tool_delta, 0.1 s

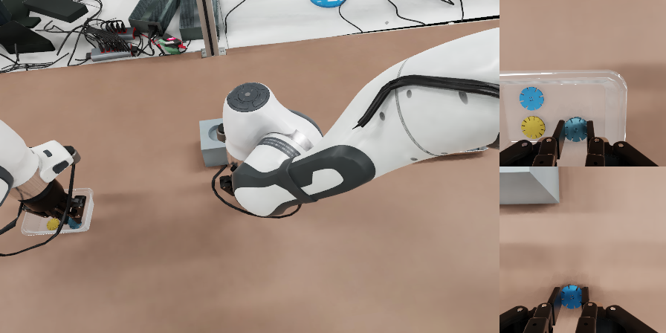R -32 778 393, -3 100 0, 99 3 13, 28. L -455 773 342, 0 100 0, 100 0 3, 28. Camera 799, -4 85 52, 100 4 0

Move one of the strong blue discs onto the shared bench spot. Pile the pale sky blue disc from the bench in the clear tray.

R498500505500500500501 L494500505500500500481
